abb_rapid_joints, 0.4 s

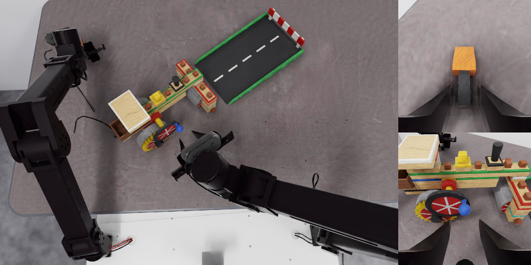R joints 65 89 51 3 27 17, 254 50 142, 71 47 -52, 55 -84 0, 36. L joints 6 136 101 -9 -11 -11, 604 405 18, 66 27 -70, 38 -93 0, 39. Camera 76 32 765, 30 -1 -95, -5 -100 0
T_ROB_R: MoveAbsJ [65.1,89.0,51.5,2.6,26.9,17.2], vmax, fine, tool0;
T_ROB_R: g_MoveTo 36.5;
T_ROB_L: MoveAbsJ [6.3,136.1,101.1,-9.4,-11.2,-11.0], vmax, fine, tool0;
T_ROB_L: g_MoveTo 38.5;

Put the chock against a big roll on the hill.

T_ROB_R: g_MoveTo 35.6;
T_ROB_L: MoveAbsJ [6.4,137.1,101.7,-9.0,-11.2,-11.0], vmax, fine, tool0;
T_ROB_L: g_MoveTo 0.0;
